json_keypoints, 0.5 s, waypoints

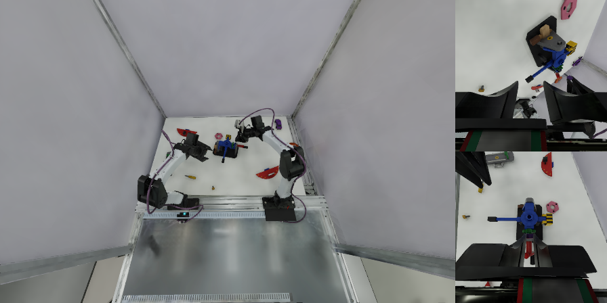R 397 -48 172, 18 85 -49, 98 -20 1, 15. L 294 141 154, 42 -29 -86, 73 -46 51, 56. Camera -146 2 970, 49 1 -87, -1 -100 -2
{"right": {"points": [374.9, -150.1, 230.3, 379.4, -44.1, 171.5, 413.7, -51.2, 171.7]}, "left": {"points": [244.1, 176.8, 257.3, 322.1, 124.1, 173.6, 266.7, 158.9, 134.7]}}

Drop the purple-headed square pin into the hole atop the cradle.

{"right": {"points": [378.2, -146.3, 216.6, 388.8, -39.8, 161.5, 408.5, -43.6, 161.7]}, "left": {"points": [244.3, 176.9, 257.7, 322.5, 123.5, 174.5, 267.0, 159.0, 135.1]}}
